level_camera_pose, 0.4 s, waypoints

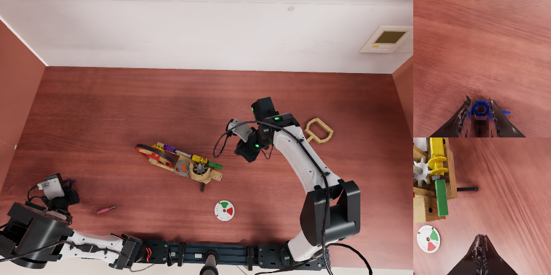R 101 803 275, -45 89 -1, 50 26 83, 0. L -525 911 191, -23 54 81, 96 2 26, 15. Camera 934, -1 93 38, 100 1 0
R525701319455589499550526583000 L369728298477554581596502526015

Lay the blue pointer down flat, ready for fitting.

L372729297480552583597500524000
